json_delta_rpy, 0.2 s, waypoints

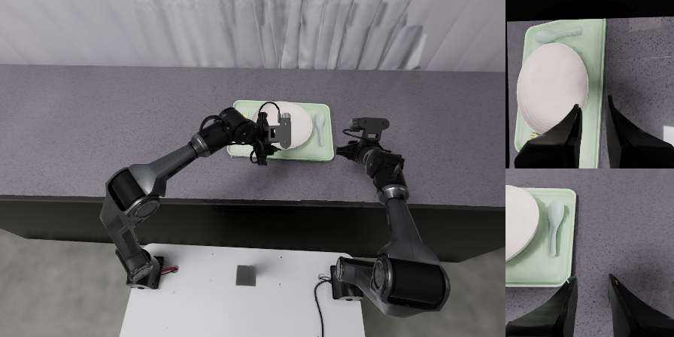R 341 -317 126, 70 -3 -71, -3 -100 0, 31. L 328 -66 139, 39 -42 -82, -91 -3 -42, 29. Camera -151 -37 800, 51 3 -86, 5 -100 -1

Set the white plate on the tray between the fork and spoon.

{"right": {"position": {"x": 0.0, "y": 0.0, "z": -0.1}, "grip": 0.32}, "left": {"position": {"x": -5.1, "y": 1.0, "z": -6.0}, "rotation": {"roll": 0.9, "pitch": 0.5, "yaw": -0.5}, "grip": 0.30}}
